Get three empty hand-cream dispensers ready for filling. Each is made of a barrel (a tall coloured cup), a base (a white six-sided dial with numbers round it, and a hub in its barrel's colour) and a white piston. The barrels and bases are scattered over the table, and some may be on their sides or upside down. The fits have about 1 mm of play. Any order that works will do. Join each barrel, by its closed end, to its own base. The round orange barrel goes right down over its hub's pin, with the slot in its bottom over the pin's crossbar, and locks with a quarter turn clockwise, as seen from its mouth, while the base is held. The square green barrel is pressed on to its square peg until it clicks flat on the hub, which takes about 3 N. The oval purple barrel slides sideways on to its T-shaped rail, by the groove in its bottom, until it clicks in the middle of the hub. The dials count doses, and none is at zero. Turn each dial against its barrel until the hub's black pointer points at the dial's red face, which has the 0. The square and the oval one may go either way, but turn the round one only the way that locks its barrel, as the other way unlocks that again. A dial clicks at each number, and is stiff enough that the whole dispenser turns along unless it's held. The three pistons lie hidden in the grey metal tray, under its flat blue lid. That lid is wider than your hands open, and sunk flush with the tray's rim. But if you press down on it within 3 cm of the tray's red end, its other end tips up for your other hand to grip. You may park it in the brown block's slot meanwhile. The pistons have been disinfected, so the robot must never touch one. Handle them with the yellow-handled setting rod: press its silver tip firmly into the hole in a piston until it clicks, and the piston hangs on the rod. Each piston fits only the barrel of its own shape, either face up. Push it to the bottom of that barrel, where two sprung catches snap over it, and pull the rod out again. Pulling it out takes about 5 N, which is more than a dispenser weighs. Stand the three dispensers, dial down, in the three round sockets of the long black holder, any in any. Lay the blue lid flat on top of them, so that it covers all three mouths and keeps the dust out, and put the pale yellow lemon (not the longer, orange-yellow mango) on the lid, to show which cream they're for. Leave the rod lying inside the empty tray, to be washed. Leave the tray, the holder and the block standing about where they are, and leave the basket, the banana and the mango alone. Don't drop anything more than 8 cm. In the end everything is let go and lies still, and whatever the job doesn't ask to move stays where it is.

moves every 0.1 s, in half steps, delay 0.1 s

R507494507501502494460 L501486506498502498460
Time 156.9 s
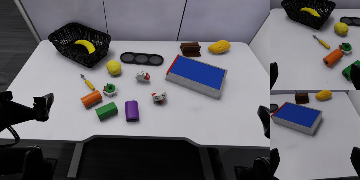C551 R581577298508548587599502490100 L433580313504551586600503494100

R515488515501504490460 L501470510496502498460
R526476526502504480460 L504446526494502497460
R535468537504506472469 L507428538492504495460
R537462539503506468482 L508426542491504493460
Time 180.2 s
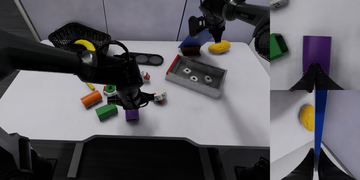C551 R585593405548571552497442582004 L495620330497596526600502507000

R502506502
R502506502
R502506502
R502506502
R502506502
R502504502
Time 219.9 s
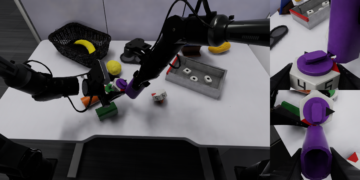C551 R499602338456590505554522581034 L487610346579544543535525410056

R479488518504502506490 L503502494
R477486518504502506490 L503504492
R476484520506502505490 L505502492
R476482520507502507490 L507502489
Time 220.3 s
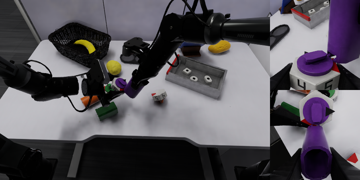C551 R499602339457590504554522581034 L486610347578544544536525410056

R474480522509502507490 L507502489
R470478523509502509490 L509502487
R470478523509502509490 L509502487
R466476525509502509490 L511502485
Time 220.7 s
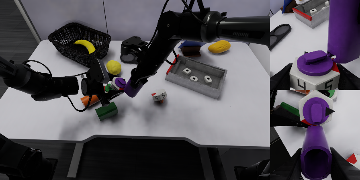C551 R498601339459591502554522581034 L485610348578544545537525411056

R464472525509504511490 L511502483500506500490
R500500500500500500490 L511502483500508500490
R500500500 L512502481500508500490
L512502481500508500490
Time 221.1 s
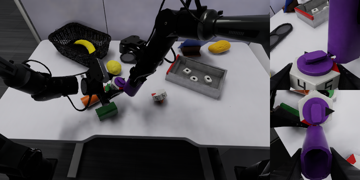C551 R498601340460592501555523581034 L485610348577544545538525411056

R496498502 L512502481500508500490
R496498502 L512502481500508500490
R496498502 L513502483500508500490
R500498500504502504490 L513502483500508500490
R504500498507502507490 L511502483500508500490
R509502491509502511490 L511502483500508500490
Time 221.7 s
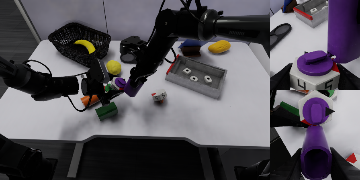C551 R498601339460592501555523581034 L486610348578544544537525410056

R511502489513504515490 L507502487
R507500491511504513490 L503502492
R507494493509504511490
R512488495507502509490
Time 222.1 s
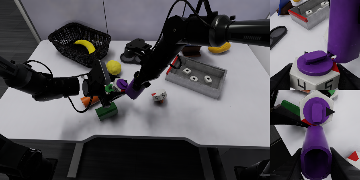C551 R500602337456590506554521581034 L487610346580544542534526409056

R512484497505502508490 L496504502
R512482499504502504490 L496504502
R512494497 L495502506
R510500497 L495502508
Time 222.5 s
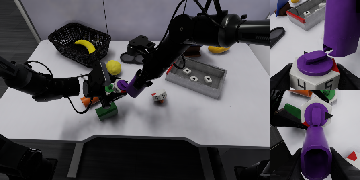C551 R501598337452587509554521582034 L488610344580544541532526409056

R510504497 L495502508
R513516491494500497490 L495496510
R515522489492500495490 L497494510
R515520489492500495490 L497494510
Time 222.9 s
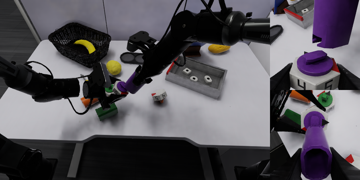C551 R500596338450586512554520582034 L487611344580545540531525408056

R513520487494498495490 L497494510
R509516487494498497490 L499494508
R505510492 L499494508
R502506496 L501496506
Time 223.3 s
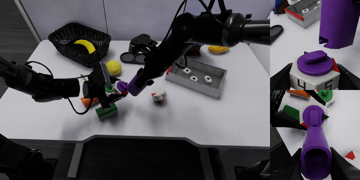C551 R502598337452587510554521581034 L487611344580545540532525409056

L500496504
L500496504
L500496502
hold
